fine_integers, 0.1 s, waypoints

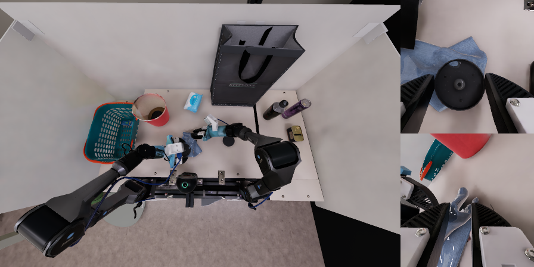R 297 14 53, 3 91 -41, 66 -33 -67, 29. L 198 67 51, 15 -59 -79, -98 -17 -6, 72. Camera 110 -25 690, 28 0 -96, 1 -100 0
29668,1364,5268,-19059,-7046,-4943,2943,19807,6684,5054,20267,-17353,7479,7153

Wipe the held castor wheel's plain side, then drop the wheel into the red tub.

29475,1077,4280,-19466,-7163,-4764,2790,22980,6775,5270,20225,-17176,7296,5538
